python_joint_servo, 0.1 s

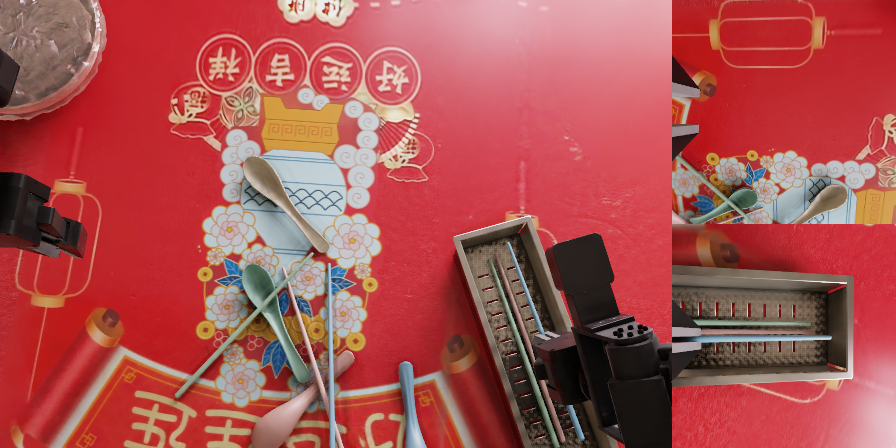R joints -56 -71 98 -129 -103 27 -51, 266 -209 56, 27 10 -96, 35 -94 1, 4. L joints -52 80 -65 -108 143 59 48, 319 302 162, 0 -25 -97, 0 -97 25, 21. Camera 151 17 851, 29 2 -96, 7 -100 0
right.servo_j([-0.975, -1.231, 1.718, -2.260, -1.794, 0.472, -0.884])
right.gripper.move(0.004)
left.servo_j([-0.906, 1.391, -1.131, -1.877, 2.501, 1.034, 0.838])
left.gripper.move(0.021)

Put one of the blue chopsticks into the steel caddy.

right.servo_j([-0.916, -1.199, 1.708, -2.203, -1.747, 0.455, -0.859])
right.gripper.move(0.000)
left.gripper.move(0.022)
